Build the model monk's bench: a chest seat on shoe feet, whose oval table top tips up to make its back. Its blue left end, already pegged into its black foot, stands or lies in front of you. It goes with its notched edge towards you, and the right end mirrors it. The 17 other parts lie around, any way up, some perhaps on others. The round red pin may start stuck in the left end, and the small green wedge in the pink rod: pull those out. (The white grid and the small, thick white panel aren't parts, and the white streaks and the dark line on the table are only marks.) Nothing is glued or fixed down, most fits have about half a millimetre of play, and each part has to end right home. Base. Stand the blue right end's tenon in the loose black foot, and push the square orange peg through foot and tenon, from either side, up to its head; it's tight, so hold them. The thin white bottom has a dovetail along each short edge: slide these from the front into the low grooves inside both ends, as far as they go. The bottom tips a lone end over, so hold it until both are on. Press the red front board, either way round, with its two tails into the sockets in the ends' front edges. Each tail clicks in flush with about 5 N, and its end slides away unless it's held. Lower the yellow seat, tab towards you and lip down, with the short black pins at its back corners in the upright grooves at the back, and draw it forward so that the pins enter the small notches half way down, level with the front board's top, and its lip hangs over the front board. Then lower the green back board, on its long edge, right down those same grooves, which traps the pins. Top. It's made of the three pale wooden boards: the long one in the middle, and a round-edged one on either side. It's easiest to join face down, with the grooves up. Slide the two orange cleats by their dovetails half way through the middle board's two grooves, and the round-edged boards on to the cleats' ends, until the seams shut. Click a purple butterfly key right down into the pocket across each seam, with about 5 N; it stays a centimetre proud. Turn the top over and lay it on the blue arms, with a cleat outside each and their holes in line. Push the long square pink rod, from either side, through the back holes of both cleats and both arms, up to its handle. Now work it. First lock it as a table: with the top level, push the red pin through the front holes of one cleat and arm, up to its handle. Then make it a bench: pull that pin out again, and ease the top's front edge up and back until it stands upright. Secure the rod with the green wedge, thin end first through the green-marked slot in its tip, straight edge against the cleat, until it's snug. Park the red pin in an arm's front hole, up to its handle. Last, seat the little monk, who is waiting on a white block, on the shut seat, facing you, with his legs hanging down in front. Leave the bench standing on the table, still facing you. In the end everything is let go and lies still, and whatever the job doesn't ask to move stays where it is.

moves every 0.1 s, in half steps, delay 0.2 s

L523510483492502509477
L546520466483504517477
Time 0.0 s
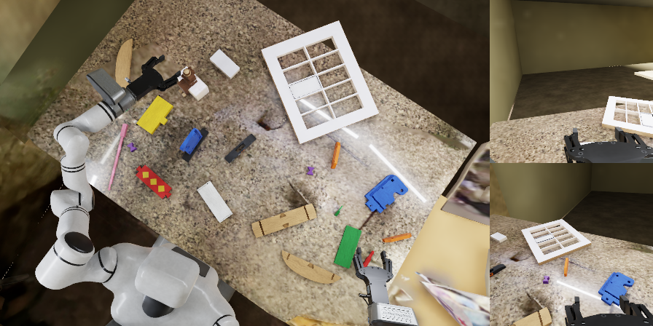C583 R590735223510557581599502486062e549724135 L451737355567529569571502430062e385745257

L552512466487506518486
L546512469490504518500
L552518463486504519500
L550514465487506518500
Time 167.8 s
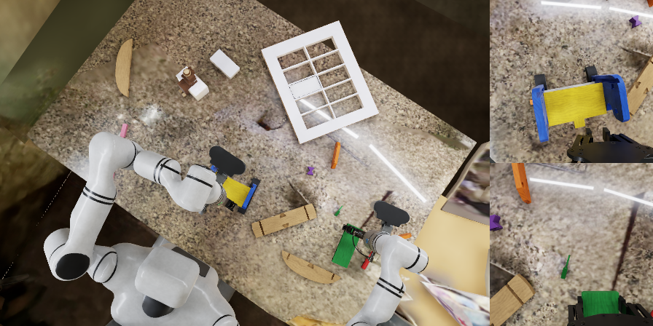C583 R591777233494599509591509460053e569696180 L491754257513599490581484443022e435688283

R461460508515512511490 L518472500494508486500
R453458514516512512490 L523470499494510486500
R453462514516510512490 L523472499494512486500
R451464513516510512490 L523472499494510486500
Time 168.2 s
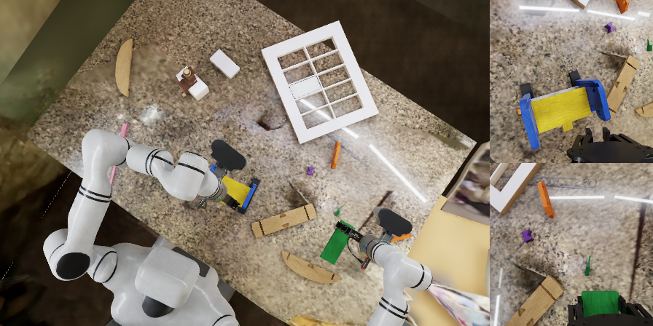C583 R582768236487597522585522453053e570693170 L496747257521596483573473438022e432687285

R448462513516512512490 L523472499494510486500
R448462516516512512490 L524472497494510486500
R447464514515512513490e494508462 L524474497492510488500
R444464514515512513490e492510464 L525474496492512488500
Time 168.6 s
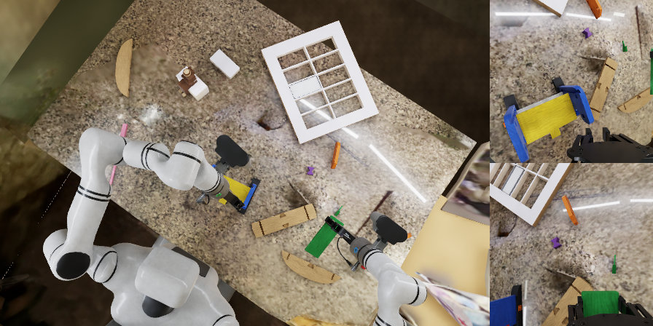C583 R571760240481592535578536450053e569691162 L501742256529593477564464433022e430688285

R441468515515510513490 L524476494494510486500
R443468516516510512490 L524476492494510486500
R443464516516510512490 L524476494494512486500
R444466514515510513490 L525474493492512488500
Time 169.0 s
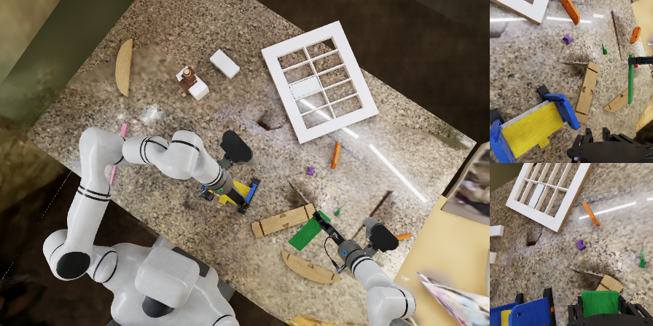C583 R560752245476584548569550448053e568693154 L506737255535589471554455429022e430688285

R444466514515512513490 L525474493491510486500
R444466514516512512490 L525476490492510485500
R447470511515508511490 L522478493494510486500
R465482506509504508490 L512486495495506493500
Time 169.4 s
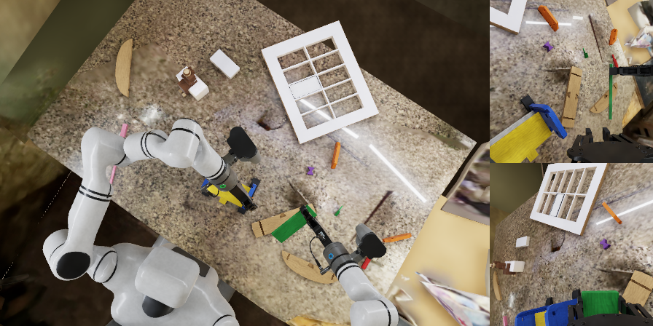C583 R548744249473575560559562449053e565693148 L511732254541583463543447427022e431689285

R471484506507504507490 L512488495497504495500
R472482507507506507490 L512486492497506492500
R473484506507504507490 L511486494495506493500
R480488504507504504490 L508490497497504495500
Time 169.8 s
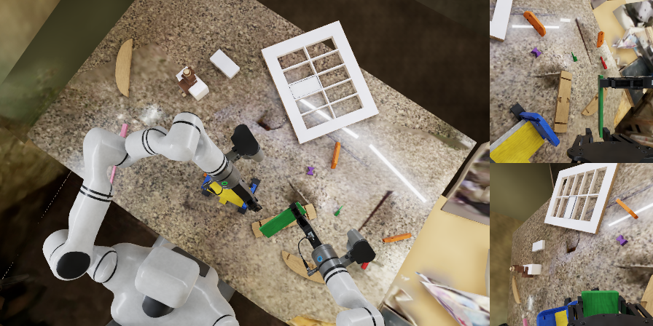C583 R540739251471569566553569451053e564694144 L514729254544580459536442427022e432690285

R483490504506504503490 L507492495498504496500
R485492502503502503490 L505492494
R487494502503502503490 L507492495497502497500
R489492503503502503490 L505490494498504496500
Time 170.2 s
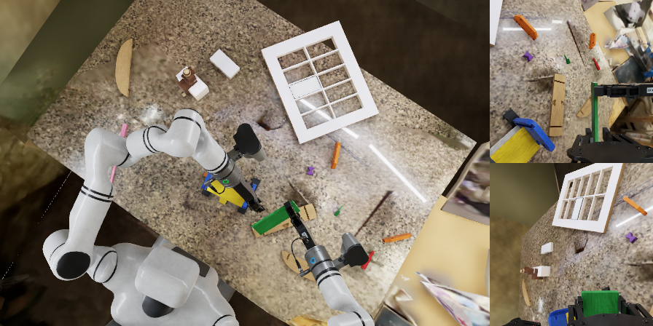C583 R536737252471565570549573453053e563695142 L515728253546577456532440427022e432691285

R487494502503502503490 L504492496
R489492503504502501490 L505492497498504496500
R494496500 L504494496
R497498500 L501496496
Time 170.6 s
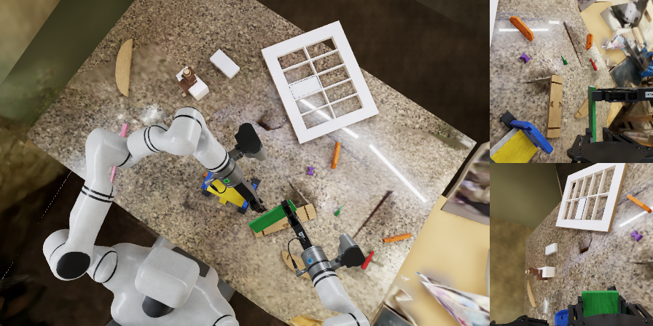C583 R534735253471563572547575453053e562695141 L516727253547576455529439427022e433691284

L500498497
hold
hold
L500496497
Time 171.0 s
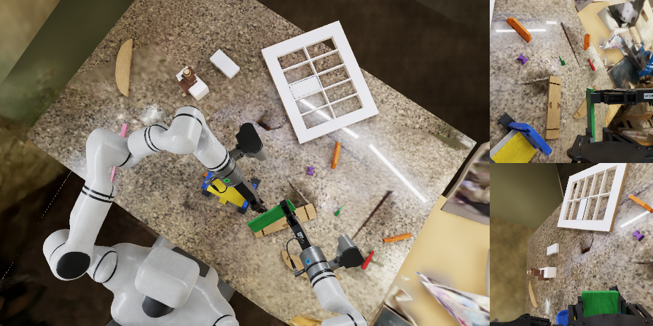C583 R533735253471562573547576454053e562695141 L517726253547575454528438427022e433691284

L500496497
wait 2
L503502497
L507508495
L505508497
L505510497
L507512495
L504510496
L504510496
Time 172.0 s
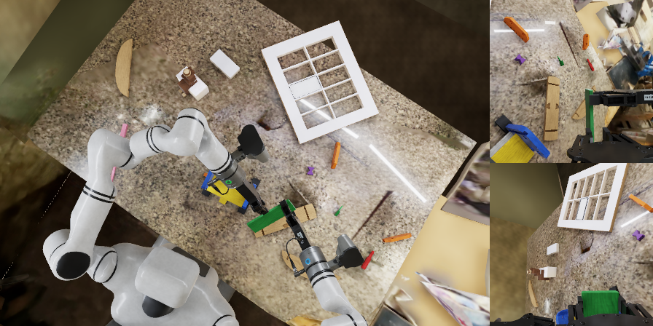C583 R533735253471562573547575454053e562695141 L518727252547575454528438427022e433692284

L505512497
L504510498
L505510497
L507512495
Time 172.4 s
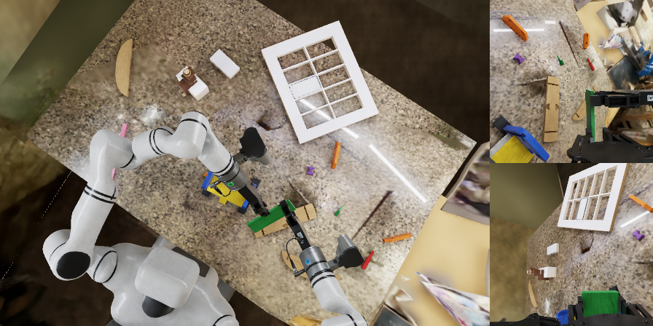C583 R533735253471562573547575454053e562695141 L519729251547575454528438427022e434693284

L504512496
L504512496
L505514494
L505512494
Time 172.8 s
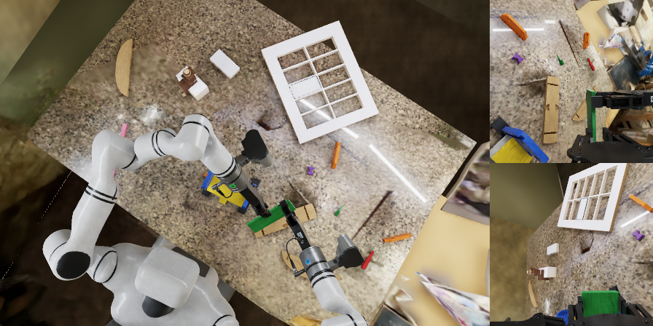C583 R533735253471562573547575454053e562695141 L520731250547575454528438427022e435694284

L504512496
L507512495
L504512496
L503506497
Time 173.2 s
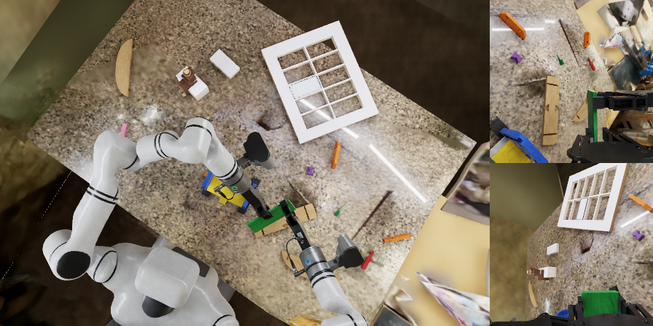C583 R533735253471562573547575454053e562695141 L521733248547575454528438427022e435695283

hold
hold
hold
L501502501500500503478
L500502500500500503478
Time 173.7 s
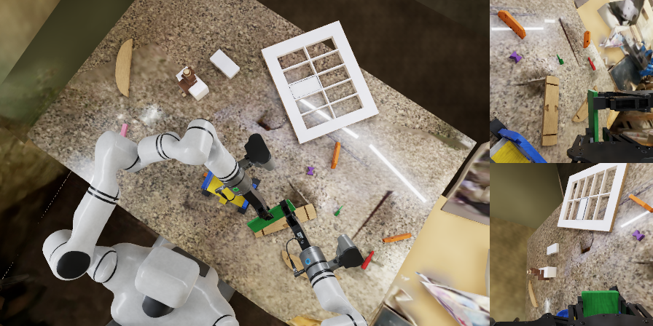C583 R533735253471562573547575454053e562695141 L521734248547575454528438427022e436696283

L499500499500500500490
L499500499500500500494
L499500499500500500494
L499500499500500500494
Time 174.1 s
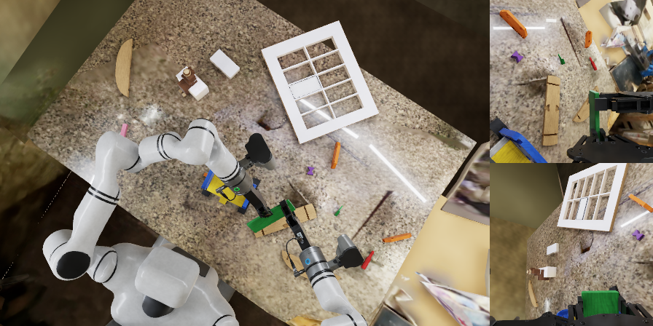C583 R533735253471562573547575454053e562695141 L522734248547576454529438427007e436695283

hold
hold
hold
hold
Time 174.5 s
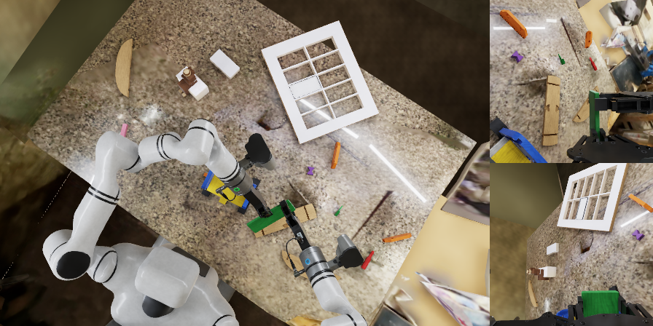C583 R533735253471562573547575454053e562695141 L522734248547576454529438427007e436695283

R500500500500500500514
R500500500500500500509
R500500500500500500508
hold
hold
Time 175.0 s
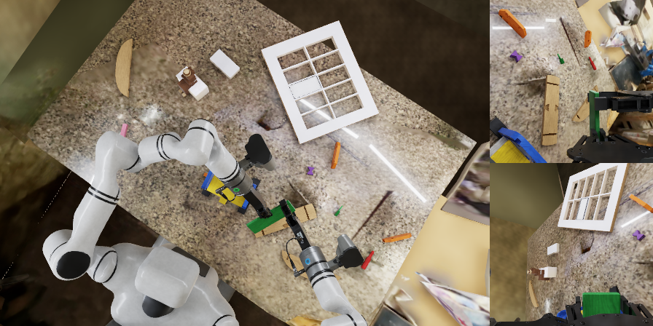C583 R533735253471562573547576454060e562695140 L522734248547575454528438427007e436695283

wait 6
R508486483 L492514517
R515472468 L486528533501502501494
R512484478 L478520537510512504494
R504500490 L475502531519522506494
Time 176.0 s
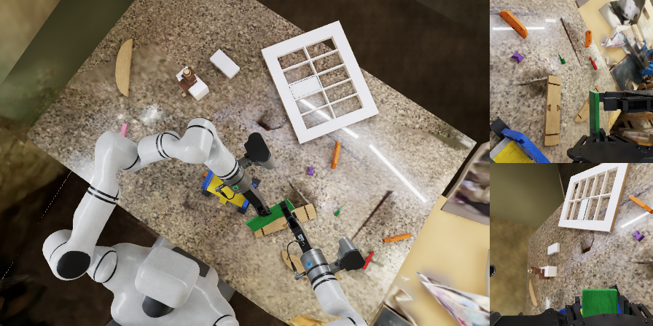C583 R534732251471562573547575455061e561695139 L521736250546576454528438426007e436695283

R500500497 L476486524523524507494
R500498497 L474482523524524506494
L473482521523526504494
R500498497 L472484523523526507494
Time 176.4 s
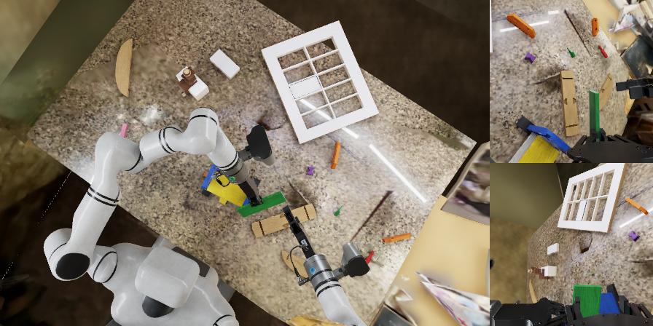C583 R535731248471562573547575454061e560695137 L515737257536583458518450415007e438690282

L473486524523526507494
L473488524524526506494
R501498499 L473490524524526506494
L473492524523526507494
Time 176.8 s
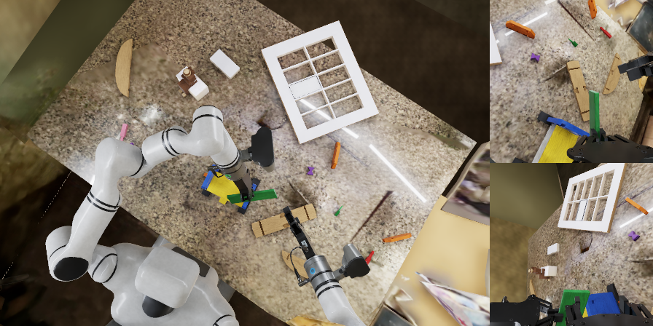C583 R535731248471562573547575454061e560695137 L509735262525591467502466406007e442681278

L476494524523526507494
R500502500 L476498524523526507494
R499502501 L477500523522526509494
L477504523522528509494
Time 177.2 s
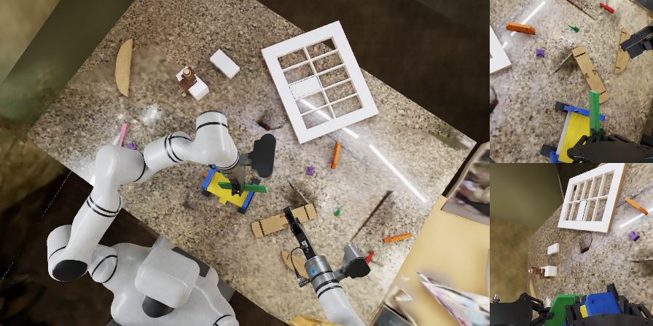C583 R535731248471562573547575454061e560694137 L503734268515597479485481403007e445676274

R497502503 L483510519520528510494
R497502503 L484516518520528510494
L493510507512516505494
L497514503507510504494
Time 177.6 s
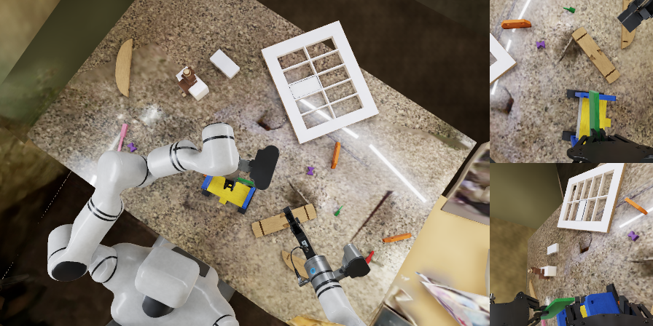C583 R535731248471563573547575454061e560695137 L498736273506600492466495406007e447674272

R497500503 L496518504507510504494
L497520503507512504494e500496497
L499512501504508504494e500492497
L504504498
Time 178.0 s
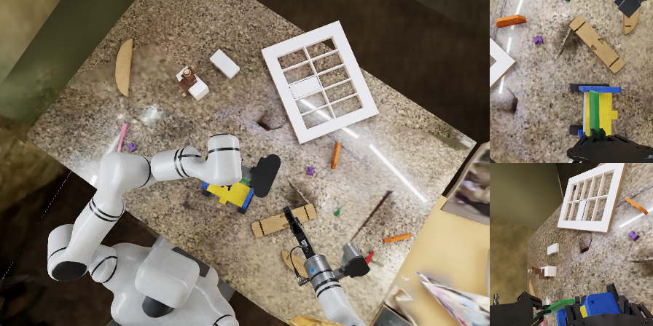C583 R535731248471562573547575454061e560695137 L497739275501600499459499409007e447674271

R499500501 L505508497
R499502501 L503514497
L501516499
L501514499
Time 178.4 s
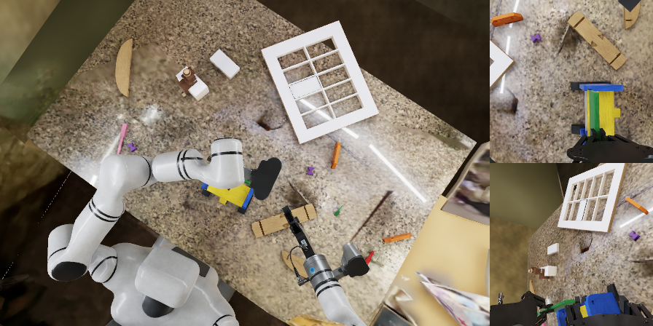C583 R535731248471562573547575454061e560695137 L497741275501600500457500410007e447674271

L501508499
L501504499
hold
hold
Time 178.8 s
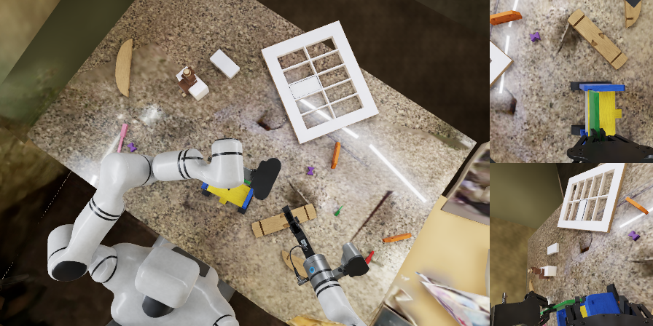C583 R535732249471562573547575454061e560695137 L497742275500600500457500410007e447675272

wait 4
L501502499
L501504499
L500506500
L500508500
L500506500
hold
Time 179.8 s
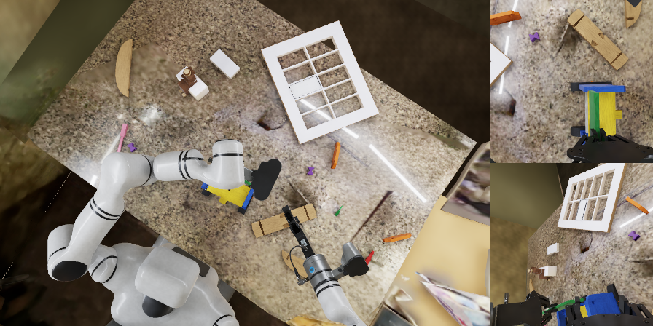C583 R535732249471562573547575454061e560695137 L497744275501600500456500410007e447676272

L500502500
L500504500
L500504500e492494506
L500504500e492494503
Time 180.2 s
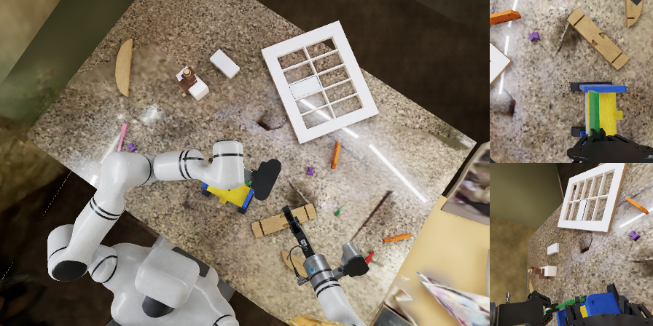C583 R535732249471562573547575454061e560695137 L497744275501600500456500410007e447676273

L501500499
L501500499
L500502500
L500502500
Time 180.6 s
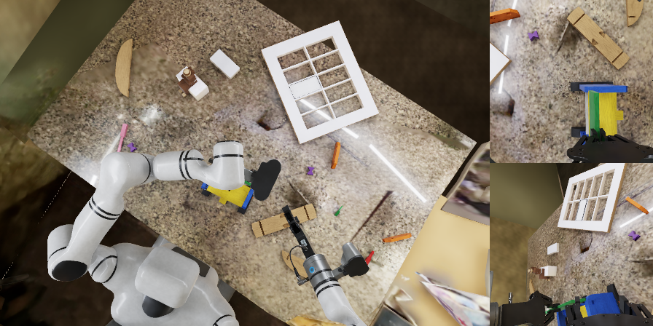C583 R535732249471562573547575454061e560695137 L497745275500600500456500410007e447676273

L500504500
hold
L500504500
L500504500
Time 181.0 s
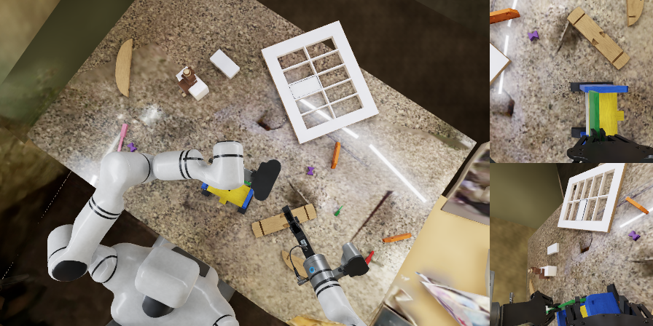C583 R535732249471562573547575454061e560695137 L497746275500600500456500410007e446676273

L500508500
L500512500
L500514500
L500514500
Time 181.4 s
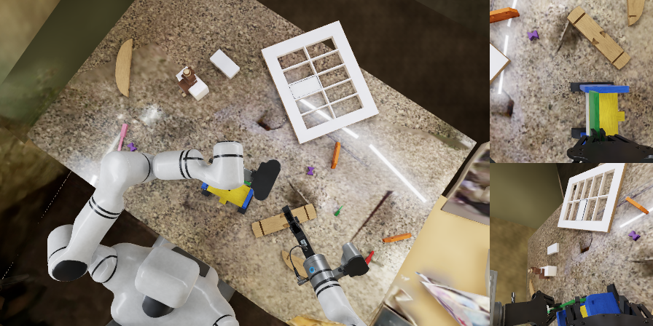C583 R535732249471562573547575454061e560695137 L497747275501600500456500410007e446677274

L500514500
L500512500
L500512500
L500514500
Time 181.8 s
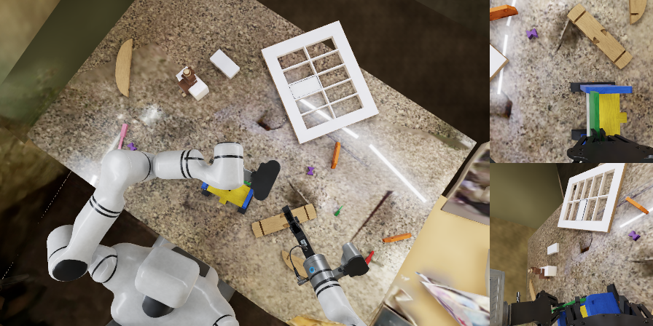C583 R535732249471562573547575454061e560695137 L497750275500600500456500410007e446678274

L500512500
L500512500
L500514500
L500512500
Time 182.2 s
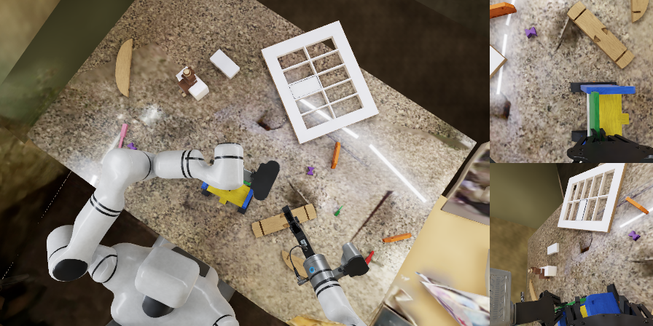C583 R535732249471562573547575454061e560695137 L497752275500600500456500410007e445680275

L500512500
L500514500
L500514500
L500512500
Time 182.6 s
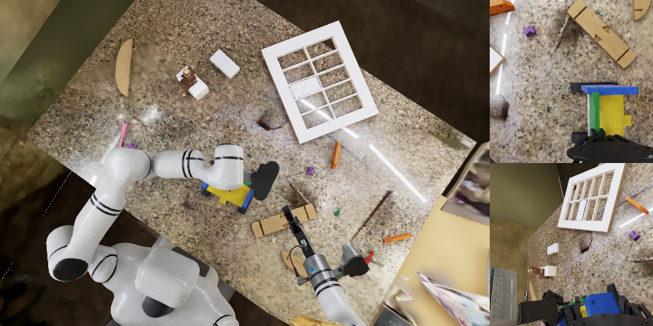C583 R535732249471562573547575454061e560695137 L497755275501600500456500410007e445681276

L500514500
L500512500
L500512500
L500514500
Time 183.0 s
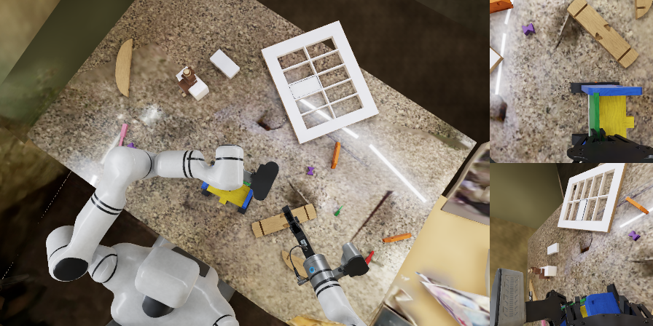C583 R535732249471562573547575454061e560695137 L497758275500600500456500410007e445683276

L500512500
L500512500
L500514500
L500514500
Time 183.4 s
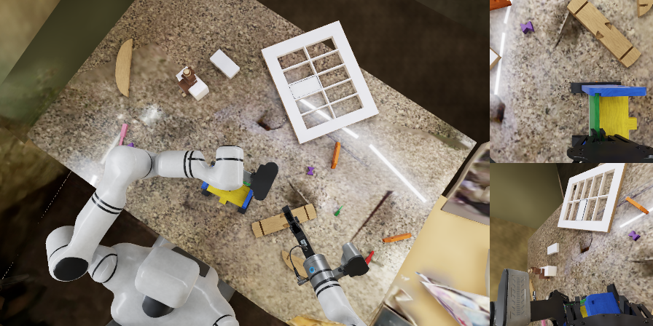C583 R535732249471562573547575454061e560695137 L497760275500600500456500410007e445684277

L500512500
L500514500
L500512500
L500512500
